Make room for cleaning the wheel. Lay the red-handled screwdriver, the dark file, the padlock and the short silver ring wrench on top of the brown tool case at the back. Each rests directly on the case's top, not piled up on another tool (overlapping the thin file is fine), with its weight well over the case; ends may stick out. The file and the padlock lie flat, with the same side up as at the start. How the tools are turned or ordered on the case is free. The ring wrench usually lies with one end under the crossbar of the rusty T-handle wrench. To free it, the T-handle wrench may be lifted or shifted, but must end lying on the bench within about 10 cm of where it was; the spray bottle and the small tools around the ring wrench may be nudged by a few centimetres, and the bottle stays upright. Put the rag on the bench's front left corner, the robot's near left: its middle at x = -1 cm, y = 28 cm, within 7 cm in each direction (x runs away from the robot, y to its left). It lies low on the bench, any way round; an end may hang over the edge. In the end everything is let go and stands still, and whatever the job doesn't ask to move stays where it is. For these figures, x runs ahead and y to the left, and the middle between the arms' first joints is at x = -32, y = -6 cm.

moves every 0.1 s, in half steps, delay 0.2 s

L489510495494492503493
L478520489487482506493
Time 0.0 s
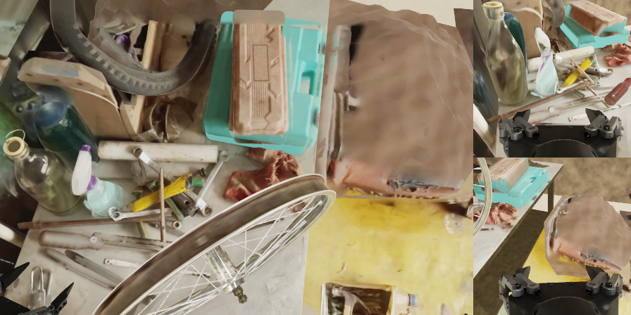C567 R588698263491561579599496514090e564654118 L423698282533561573591500459090e402647136

L472528486483476508484e496494499
L470530484481472509487e479490507
L477534481481476507483
L484528484482480504489
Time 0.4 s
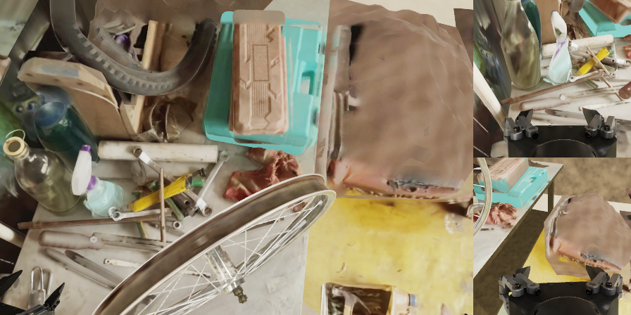C567 R588698263491561579599496514090e564654118 L417703280519569570596501473078e401646137

L483530482482482504485e401434542
L483532482482484504490
L481536482482482502483
L480538485482482502487e444484550
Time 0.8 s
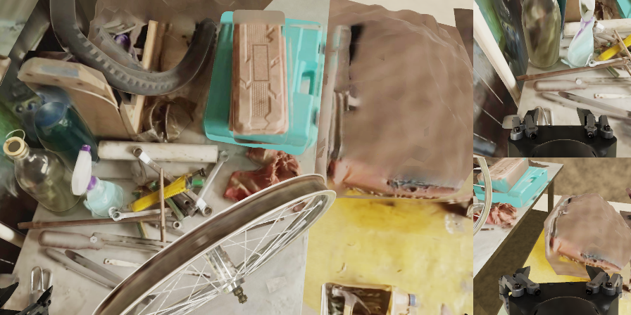C567 R588698263491561579599496514090e564654118 L411710277504579562600502491059e386637143

L478542487484482502488e456496546
L478544489486482502494
L485538492490488501500
L492528499496494499500e468484533
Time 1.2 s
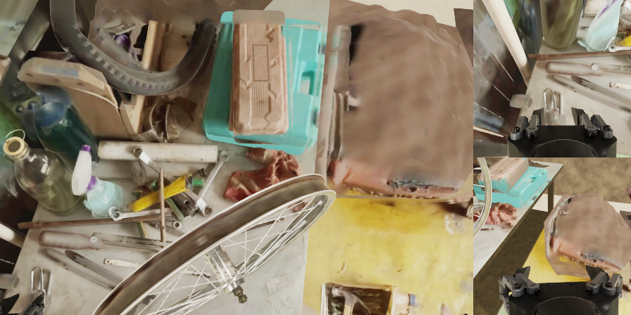C567 R588698263491561579599496514090e564654118 L406718274495585552600503505044e377635152

L496516499e467472527
L495510495
L499504494
hold
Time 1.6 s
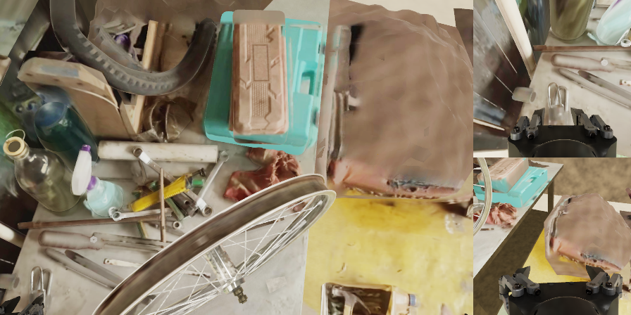C567 R588698263491561579599496514090e564654118 L405722274494586551600503508044e374635155

hold
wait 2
L498516502
L495530505
L497538505498500500500e464484545
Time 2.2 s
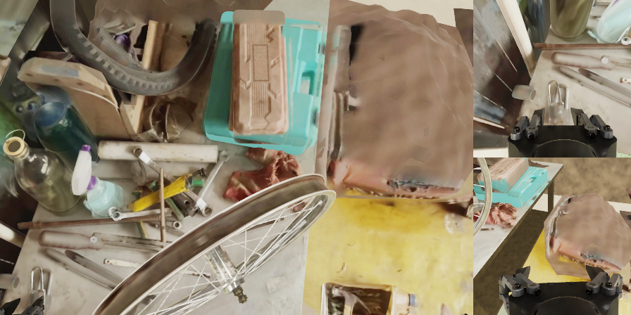C567 R588698263491561579599496514090e564654118 L405723274494586551600503508044e373634157

L497536506e457476556
L498526500
L497516496
L500506500e475474536
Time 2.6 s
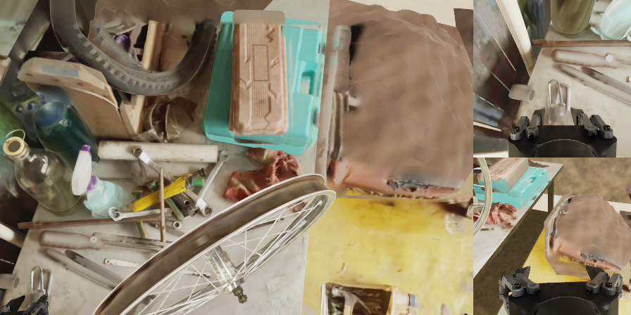C567 R588698263491561579599496514090e564654118 L404729275494586550600503508044e368631163

L500504502e467466543
L499506496498502502460
L499506494498500502460
L499504496498500500468
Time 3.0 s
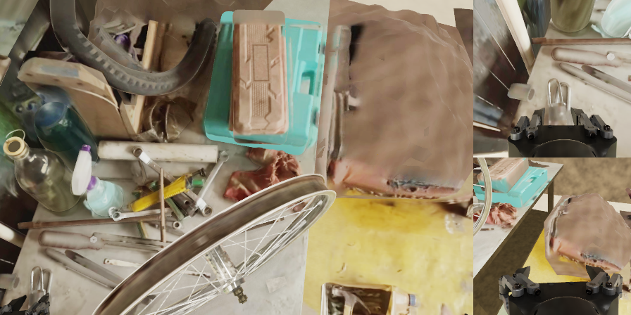C567 R588698263491561579599496514090e564654118 L404729275494586550600503508033e365628168

L500504498498500500473
L500502498498500500473
L500502498500500500473
L502490500
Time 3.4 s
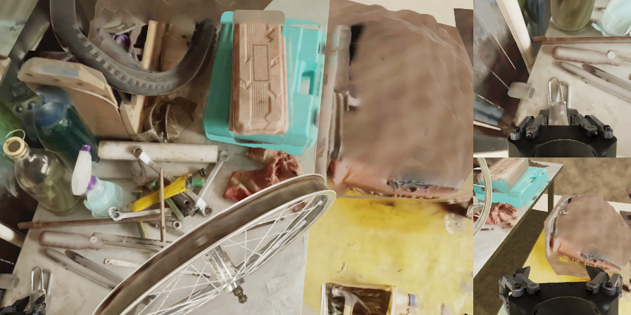C567 R588698263491561579599496514090e564654118 L404729275493586550600503508028e364628168

L502478502
L514458512498504500490e481474527
L523448521496506501490e474468546
L531446532496510501490
